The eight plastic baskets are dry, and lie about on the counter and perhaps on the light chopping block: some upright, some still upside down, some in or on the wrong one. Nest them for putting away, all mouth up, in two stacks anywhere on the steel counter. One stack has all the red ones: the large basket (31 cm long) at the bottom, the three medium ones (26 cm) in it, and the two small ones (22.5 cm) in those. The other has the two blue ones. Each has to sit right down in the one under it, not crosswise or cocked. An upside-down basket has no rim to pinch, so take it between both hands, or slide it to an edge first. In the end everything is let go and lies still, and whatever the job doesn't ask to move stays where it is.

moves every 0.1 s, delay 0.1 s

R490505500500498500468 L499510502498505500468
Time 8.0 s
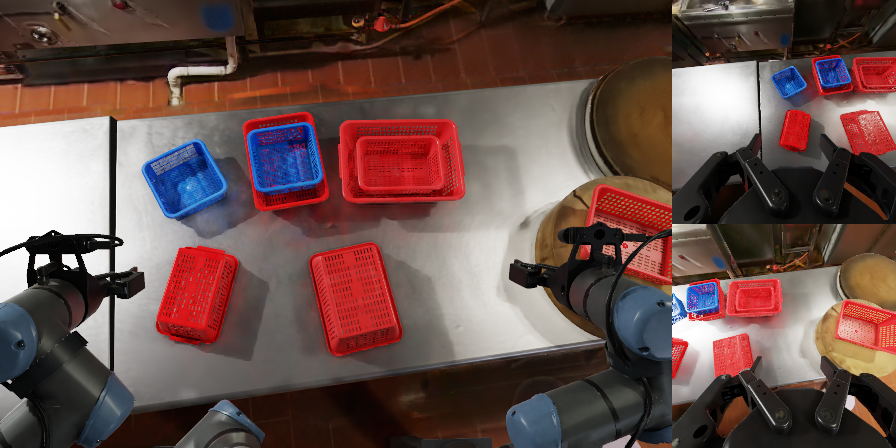C570 R597710306501588547600500498088 L412709301498587549600501503088

R480509501499496500468 L498519504497510499468
R464517502499493501470 L497534508495519499469
R456520502499491501486 L497540509494523498483
R442528502498487501500 L496548511494531497500
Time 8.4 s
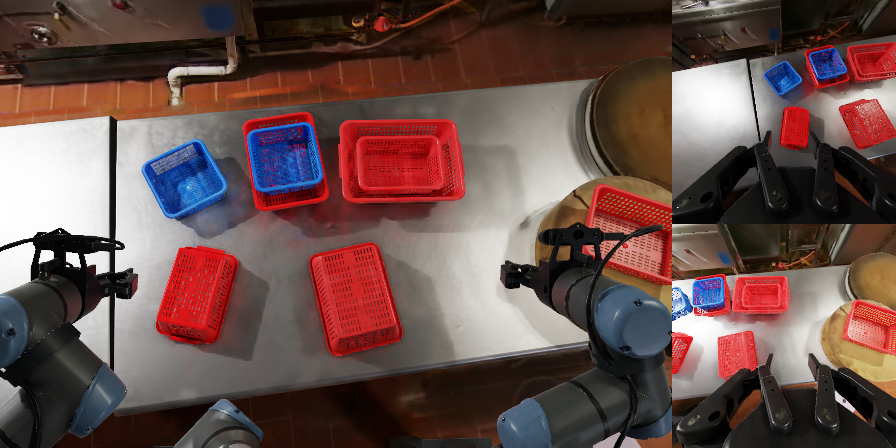C570 R586715307497589546600500506056 L411719304508590544599500483056

R434530503498484501500 L496551512494535495500
R428534503498482502500 L496553512496539494500
R427534503499481503500 L496552512497540493500
R426535503499480503500 L496549511500540491500
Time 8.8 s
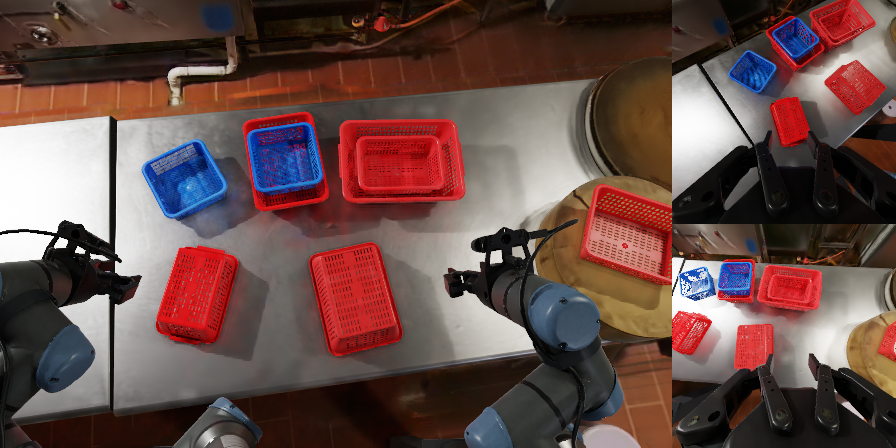C570 R561727307486589542596503527056 L410737308531591529580491441056

R426535503500478503500 L495549512501540490500
R426535503500478503500 L496549511504539488500
R427534502501478503500 L496549512505538487500
R426534502502478503500 L496550512507537484500
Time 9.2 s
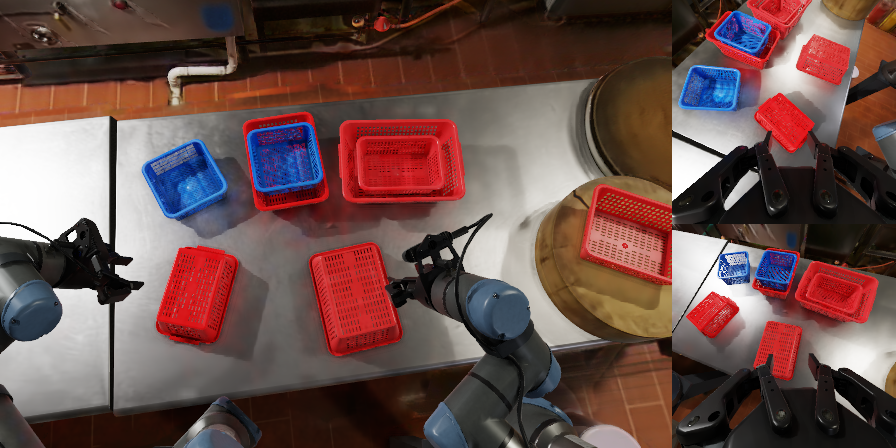C570 R535739308471589536585506552056 L408755311554584511540486410056

R426535502503477504500 L496551512508536483500
R426535503503477505500 L496551511509532483500
R427535503503478505500 L496549510509529484500
R426535502504479505500 L496544509508523486500
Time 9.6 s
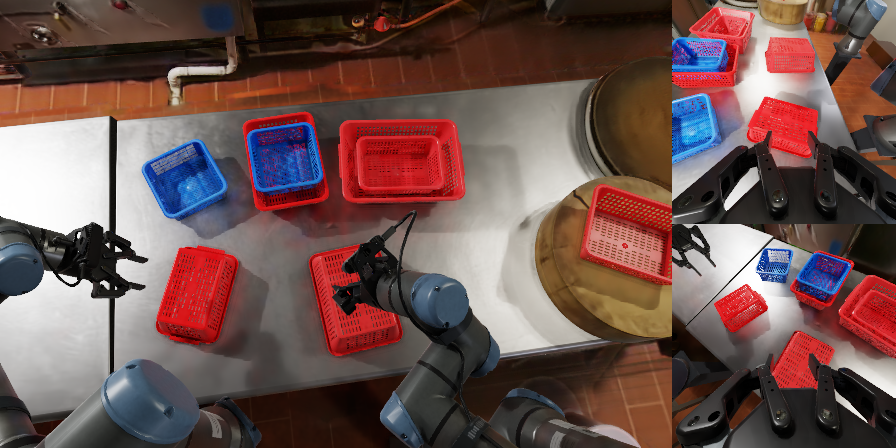C570 R508752309457585529567508574056 L407774315571570493497492400056

R427535502505479505500 L497540507507519488500
R427535502506480505500 L499532504504510493500
R426534503506480505500 L499526503502504497500
R426533502506482506500 L499514501
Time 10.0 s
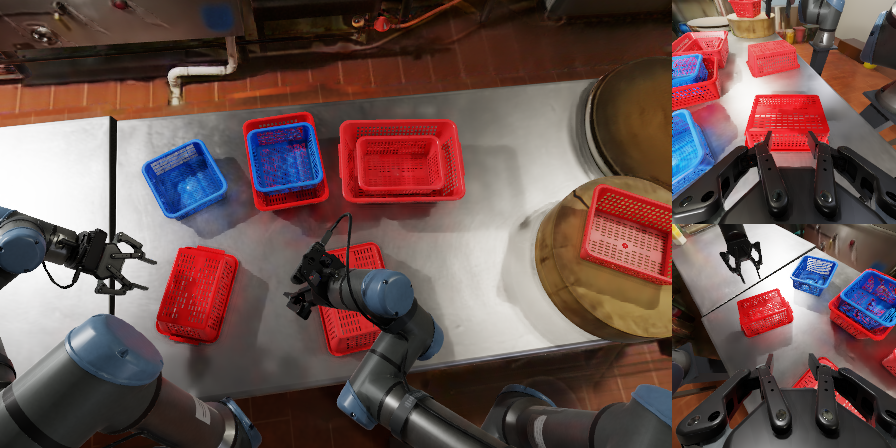C570 R481765309445580522545506589056 L406786317576563485480500402056

R426533503506482506500 L500506501
R432533502506485505500
R438531503505487505500
R451529502504490504500
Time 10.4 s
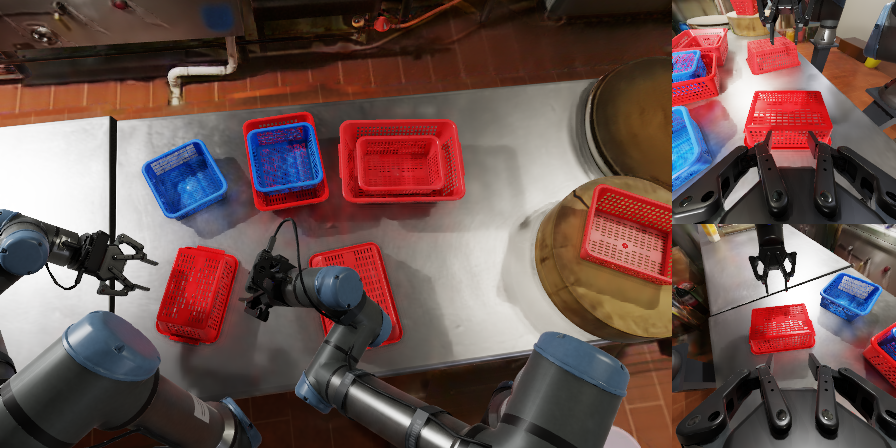C570 R456777309436575516526502596056 L406787317576563485480500402056

R459528502503492503500
R475525500502495502500
R485523500
R496513500
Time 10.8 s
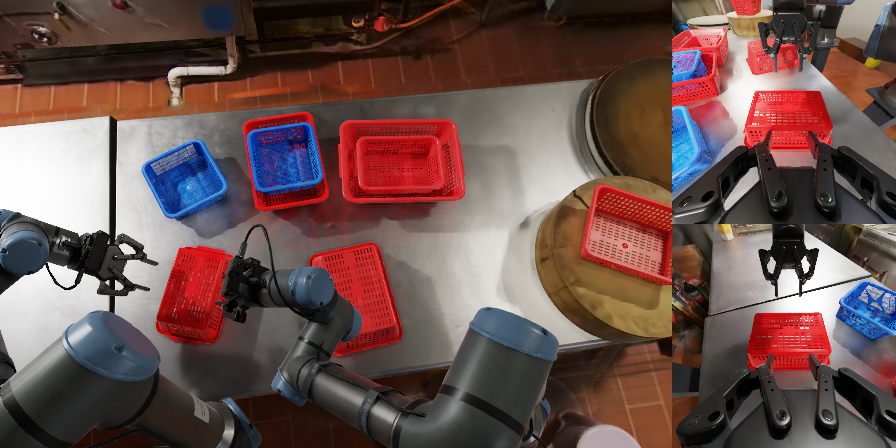C570 R445786310432572513519500598056 L406787317576563485481500402056

R499506500
hold
hold
R501506499 L501507499
R502512499 L503513498
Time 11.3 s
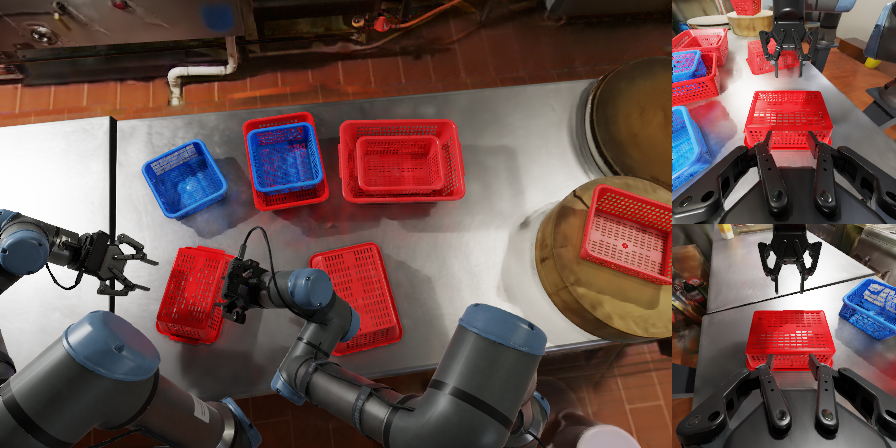C570 R445788310432572513519500598056 L406788318576563485481500402056

R502521499 L504522498
R500525500 L503525499
R499528500 L502527499
R499527500 L502526499
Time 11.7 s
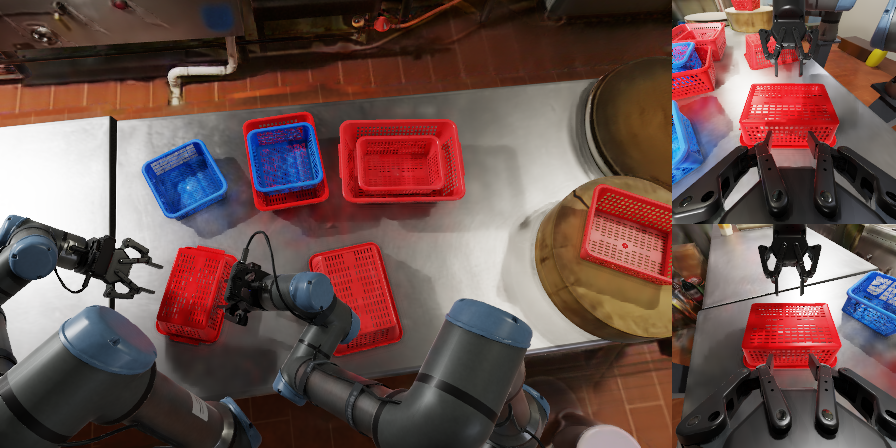C570 R445796310432572513519500598056 L407796317576563485481500402056

R498524500 L504522499
R496520501 L505519499
R493513501 L507512498
R491507502 L508508497
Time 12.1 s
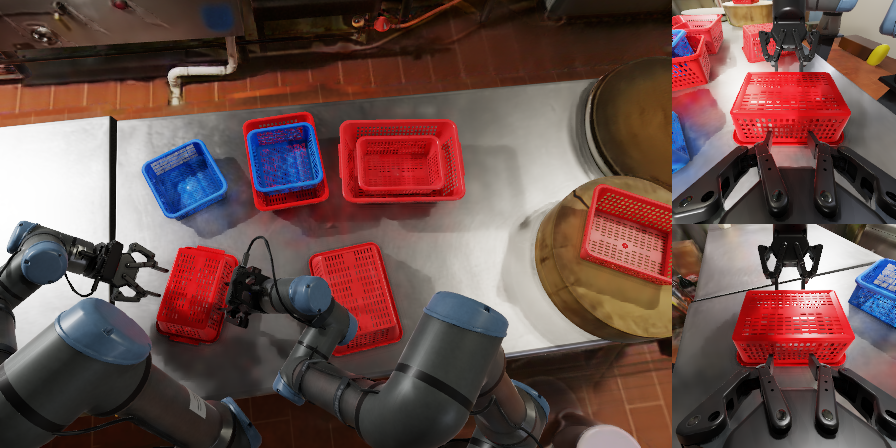C570 R444803310432572513519500598056 L408803317576563485481500402056

R494502501 L506502498
R497501501 L502500499
hold
hold
